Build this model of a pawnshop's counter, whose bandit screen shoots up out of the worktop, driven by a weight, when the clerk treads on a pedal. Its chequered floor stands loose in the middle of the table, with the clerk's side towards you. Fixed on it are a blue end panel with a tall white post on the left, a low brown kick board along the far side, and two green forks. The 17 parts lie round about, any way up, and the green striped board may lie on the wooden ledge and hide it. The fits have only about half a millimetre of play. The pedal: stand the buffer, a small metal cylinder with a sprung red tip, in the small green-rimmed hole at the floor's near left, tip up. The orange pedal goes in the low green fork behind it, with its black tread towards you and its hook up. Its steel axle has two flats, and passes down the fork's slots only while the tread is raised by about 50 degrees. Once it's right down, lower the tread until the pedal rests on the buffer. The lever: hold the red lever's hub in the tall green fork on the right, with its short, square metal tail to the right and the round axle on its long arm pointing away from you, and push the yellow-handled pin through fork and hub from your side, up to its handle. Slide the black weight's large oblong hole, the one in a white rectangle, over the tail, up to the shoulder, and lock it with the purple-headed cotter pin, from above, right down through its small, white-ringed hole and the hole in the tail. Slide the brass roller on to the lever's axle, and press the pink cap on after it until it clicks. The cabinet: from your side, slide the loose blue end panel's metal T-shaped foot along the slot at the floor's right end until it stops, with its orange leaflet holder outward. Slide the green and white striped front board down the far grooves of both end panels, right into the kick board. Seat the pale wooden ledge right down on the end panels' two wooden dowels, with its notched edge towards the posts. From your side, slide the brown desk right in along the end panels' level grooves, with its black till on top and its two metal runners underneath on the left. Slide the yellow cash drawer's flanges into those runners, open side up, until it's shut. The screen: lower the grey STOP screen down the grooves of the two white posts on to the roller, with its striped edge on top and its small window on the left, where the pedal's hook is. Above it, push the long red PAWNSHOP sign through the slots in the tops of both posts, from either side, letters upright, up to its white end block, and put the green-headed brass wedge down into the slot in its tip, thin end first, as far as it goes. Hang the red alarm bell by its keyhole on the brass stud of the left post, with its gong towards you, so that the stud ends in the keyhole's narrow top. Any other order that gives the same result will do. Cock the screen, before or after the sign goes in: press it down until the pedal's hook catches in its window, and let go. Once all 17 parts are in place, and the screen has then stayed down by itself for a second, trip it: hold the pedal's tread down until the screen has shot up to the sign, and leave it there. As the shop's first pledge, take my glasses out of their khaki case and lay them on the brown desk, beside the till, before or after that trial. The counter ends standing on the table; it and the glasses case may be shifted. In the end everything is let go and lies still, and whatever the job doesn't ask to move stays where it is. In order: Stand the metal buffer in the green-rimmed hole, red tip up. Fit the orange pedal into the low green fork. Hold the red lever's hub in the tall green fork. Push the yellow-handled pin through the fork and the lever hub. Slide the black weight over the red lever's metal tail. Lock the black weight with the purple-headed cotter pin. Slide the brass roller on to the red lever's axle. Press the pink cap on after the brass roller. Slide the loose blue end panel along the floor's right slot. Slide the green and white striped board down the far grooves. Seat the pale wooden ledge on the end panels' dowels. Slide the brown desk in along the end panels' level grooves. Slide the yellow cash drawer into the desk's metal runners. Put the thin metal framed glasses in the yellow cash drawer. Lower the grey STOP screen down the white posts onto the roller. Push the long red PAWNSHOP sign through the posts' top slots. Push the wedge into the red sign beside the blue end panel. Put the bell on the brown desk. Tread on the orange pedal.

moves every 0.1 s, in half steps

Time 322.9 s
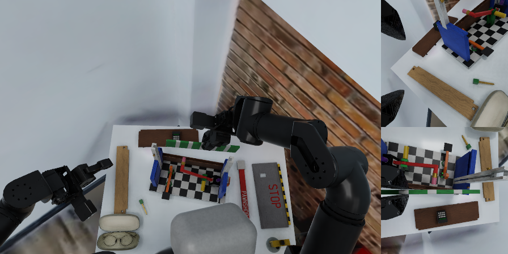C566 R515758344466594504507498600008e577639291 L427760320530586541425548455085e382669221

R457516491493514492493
R469516494498508494493
R484520495497508492493e491526519
R483520493497506492493e501534520
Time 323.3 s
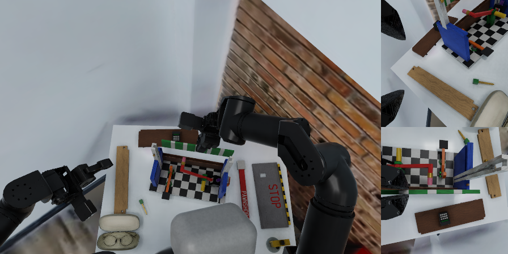C566 R511762344473596504514500599008e572643294 L427760320530586541425548455085e382669221

R477514494498504498493
R484508497
R492510497498502498493
R494512496e517530515
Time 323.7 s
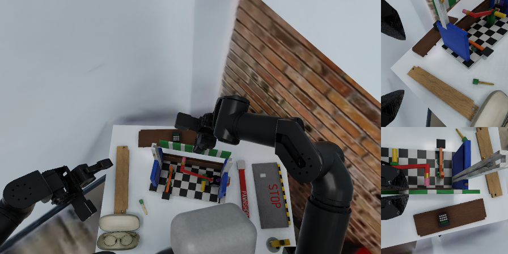C566 R509763343474596504516500599008e572646296 L427760320530586541425548455085e382669221

R494514496e523538518
R488512495
R490508495
R496502498
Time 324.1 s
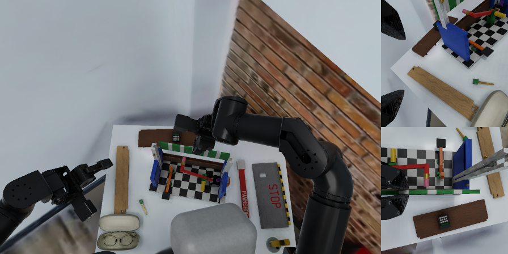C566 R509766343474596504517501599008e575651298 L427760320530586541425548455085e382669221

Re506512506
Re506512506
R496500498
hold
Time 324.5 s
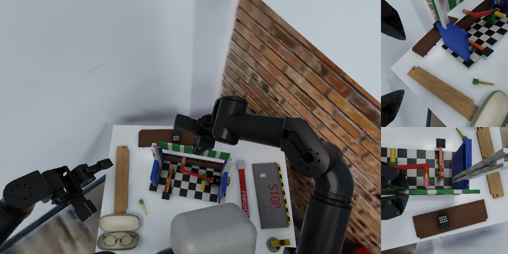C566 R509766343474596504517501599008e576652299 L427760320530586541425548454085e382669221

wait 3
R496504498500500498493
R496510496
R494508496
R498504496e513522509
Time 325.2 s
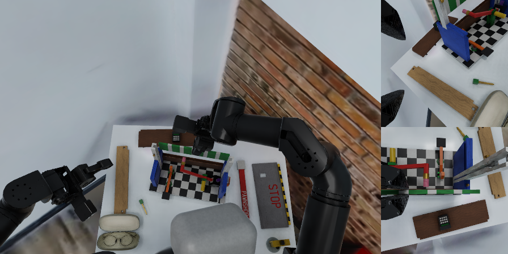C566 R509767343475597504516500599008e575653299 L427760320530586541425548454085e382669221

R498504498e517526509
R494504496
R494504498
hold
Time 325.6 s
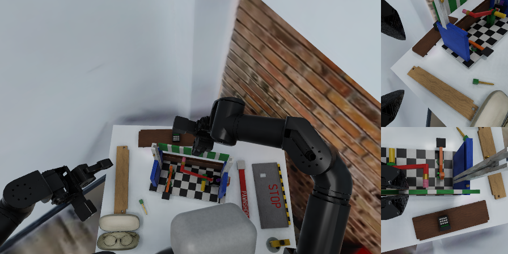C566 R508768342475597504517501599008e578656300 L427760320530586541425548454085e382669221

R498502500e510520505
R498504500e513524507
R494504498
R498506498
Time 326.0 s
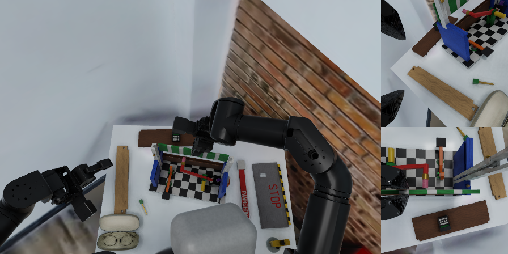C566 R508769342475597504517501599008e579659301 L427760320530586541425548454085e382669221

R500506502
R500504500
Re504512504
Re504512504
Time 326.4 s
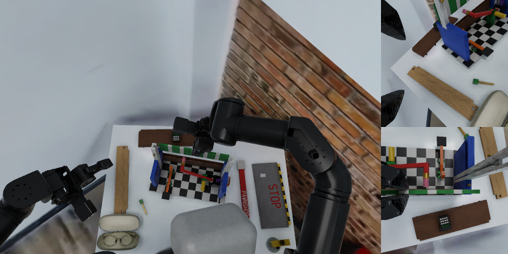C566 R508769342475597504517500599008e580660301 L427760320530586541425548454085e382669221

hold
hold
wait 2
R498510500
R498518500
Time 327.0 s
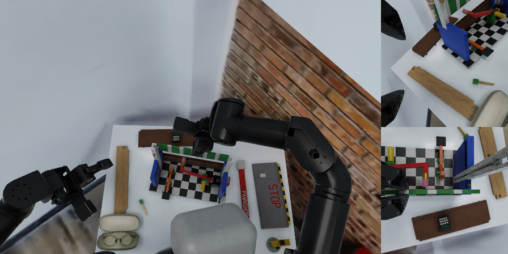C566 R508770342475597504517501599008e580662302 L427760320530586541425548454085e382669221

R500526498
R500528498
R500530498e503534508
R498530500e503536508
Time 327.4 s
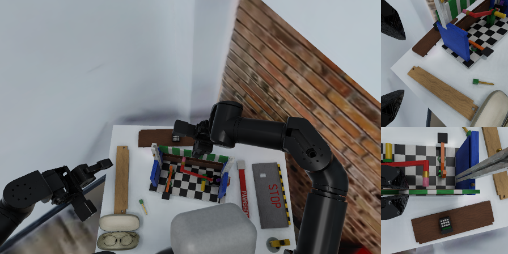C566 R508776342475597504516500599008e580666303 L427760320530586541425548454085e382669221

R496528498
R498526498
R498526500
R498526500
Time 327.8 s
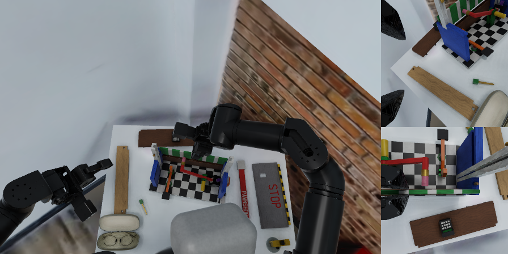C566 R508781342475597504517501599008e580670304 L427760320530586541425548454085e382669221

R498520498e502528504
R500516498e506528504
R498514498
R498514500
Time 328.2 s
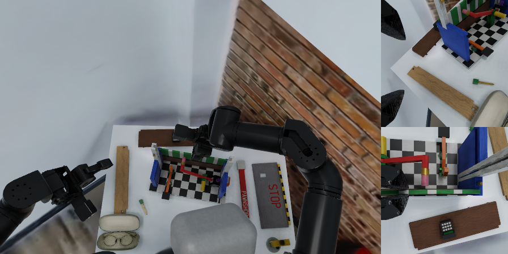C566 R508784342475597504517501599008e581674304 L427760320530586541425548454085e382669221

R498512500
R498510500
R498512500
R498508500e502518502
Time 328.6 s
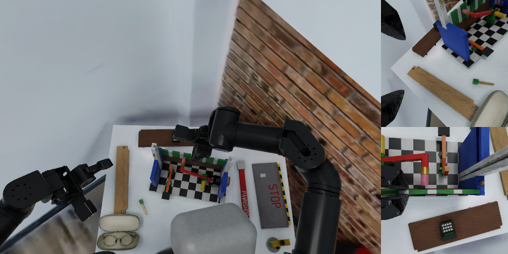C566 R508786342475597504517501599008e581676305 L427760320530586541425548454085e382669221

R498504500e504516502
hold
hold
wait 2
R500502498500500500514
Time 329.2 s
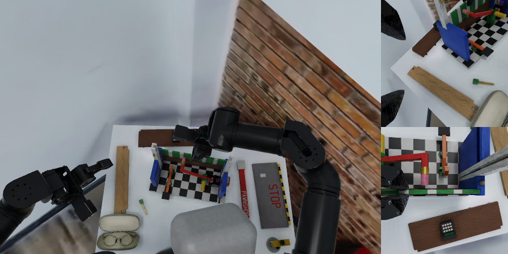C566 R508786342475597504517501599009e581677305 L427760320530586541425548454085e382669221

R500502498500500500513
R500502498500500500511
hold
hold
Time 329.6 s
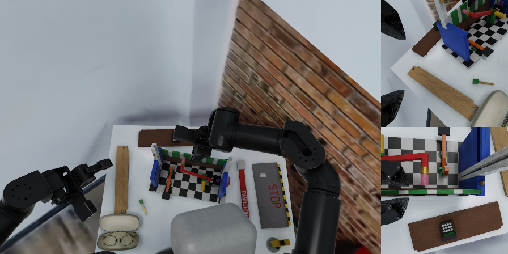C566 R508786342475597504517500599020e581677305 L427760320530586541425548454085e382669221

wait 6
R504486500
R506474500
R510448501
R512430499
